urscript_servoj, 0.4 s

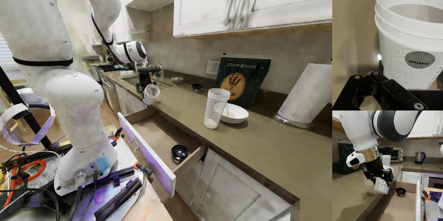R joints 20 0 14 -137 -20 116 -38, 371 164 569, -10 -45 -89, -99 8 7, 75. Camera 35 -418 855, 55 66 -51, 77 -64 0
servoj([0.3514, 0.0035, 0.2411, -2.3870, -0.3558, 2.0273, -0.6682])
rq_move(35)

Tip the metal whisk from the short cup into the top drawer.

servoj([0.3242, -0.2175, 0.1392, -2.7660, -0.1474, 2.3939, -0.8822])
rq_move(150)
